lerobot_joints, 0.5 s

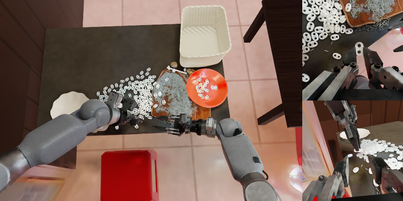R joints 22 41 -100 55 100 37 -68, 571 -184 117, 20 95 -22, 98 -21 0, 36. L joints -40 -82 94 -67 -141 37 -6, 588 -119 104, 13 -48 -87, -51 -78 36, 14. Camera 322 -158 1187, 31 -1 -95, -4 -100 0
{"right_j1.pos": 21.6, "right_j2.pos": 40.9, "right_j3.pos": -99.5, "right_j4.pos": 55.4, "right_j5.pos": 100.1, "right_j6.pos": 36.7, "right_j7.pos": -67.7, "right_grip.pos": 41, "left_j1.pos": -39.8, "left_j2.pos": -81.6, "left_j3.pos": 93.6, "left_j4.pos": -67.3, "left_j5.pos": -141.0, "left_j6.pos": 37.4, "left_j7.pos": -6.0, "left_grip.pos": 15}

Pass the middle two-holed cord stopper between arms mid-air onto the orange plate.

{"right_j1.pos": 19.8, "right_j2.pos": 39.8, "right_j3.pos": -95.1, "right_j4.pos": 55.5, "right_j5.pos": 97.1, "right_j6.pos": 35.1, "right_j7.pos": -67.3, "right_grip.pos": 41, "left_j1.pos": -37.4, "left_j2.pos": -80.2, "left_j3.pos": 86.2, "left_j4.pos": -71.8, "left_j5.pos": -153.9, "left_j6.pos": 30.9, "left_j7.pos": -23.3, "left_grip.pos": 10}
